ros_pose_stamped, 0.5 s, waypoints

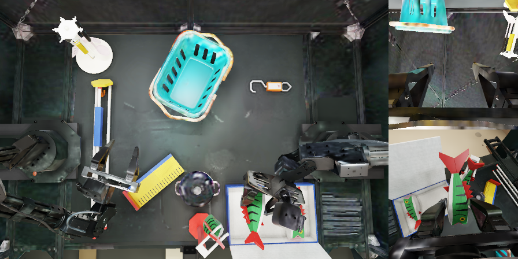R -141 -163 215, -63 38 -68, 35 92 19, 52. L 11 185 186, 94 -30 -14, 30 95 -6, 60. Camera -1 3 888, 9 -1 -100, 0 -100 1
right_pose: {position: {x: -0.1412, y: -0.1634, z: 0.2150}, orientation: {x: -0.131, y: -0.906, z: -0.156, w: 0.371}}
right_gripper: {position: 0.0516}
left_pose: {position: {x: 0.0109, y: 0.1848, z: 0.1861}, orientation: {x: 0.093, y: 0.749, z: -0.122, w: 0.644}}
left_gripper: {position: 0.0596}

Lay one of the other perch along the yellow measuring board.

right_pose: {position: {x: -0.1090, y: -0.0508, z: 0.2060}, orientation: {x: -0.240, y: -0.763, z: -0.230, w: 0.554}}
right_gripper: {position: 0.0359}
left_pose: {position: {x: -0.1320, y: 0.1316, z: 0.1833}, orientation: {x: 0.260, y: 0.671, z: -0.277, w: 0.636}}
left_gripper: {position: 0.0603}
